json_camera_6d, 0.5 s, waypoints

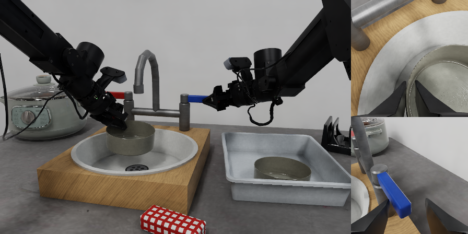R 96 -44 794, -69 11 72, 70 -15 70, 41. L -136 23 740, 43 57 70, 69 28 -66, 9. Camera 311, 0 -97 -26
{"right": {"position": [0.096, -0.044, 0.794], "rotation": [-0.185, -0.982, -0.032, 0.699, -0.154, 0.698], "gripper": 0.041}, "left": {"position": [-0.136, 0.023, 0.740], "rotation": [0.574, -0.773, 0.270, 0.694, 0.285, -0.661], "gripper": 0.009}}

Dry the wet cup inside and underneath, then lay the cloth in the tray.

{"right": {"position": [0.122, -0.038, 0.770], "rotation": [-0.190, -0.981, -0.035, 0.715, -0.163, 0.680], "gripper": 0.040}, "left": {"position": [-0.141, -0.005, 0.689], "rotation": [0.824, -0.560, -0.080, 0.484, 0.771, -0.413], "gripper": 0.000}}
